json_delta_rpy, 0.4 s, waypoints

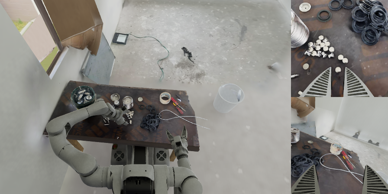R 368 -255 177, 93 2 -36, 13 -94 30, 119. L 487 117 36, 20 -29 -94, -82 -57 0, 31. Camera -146 -13 1354, 55 -2 -83, -1 -100 2

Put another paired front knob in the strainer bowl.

{"left": {"position": {"x": 3.7, "y": -3.8, "z": -12.7}, "rotation": {"roll": -0.1, "pitch": -0.4, "yaw": 0.0}, "grip": 0.27}}
